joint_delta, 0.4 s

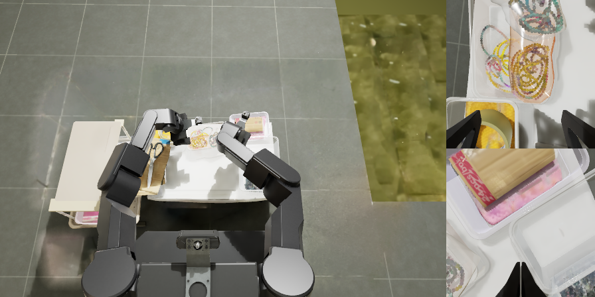R joints -56 8 72 -59 -56 -77 71, 554 -132 103, 20 -24 -95, -49 -86 12, 1. L joints 57 -12 -44 41 31 -64 -59, 570 88 127, 8 -33 -94, -99 -15 -4, 76. Camera 19 -44 1311, 38 -1 -92, 0 -100 1

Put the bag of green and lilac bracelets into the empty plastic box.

R498498501502500499501539 L500498502500502499502501
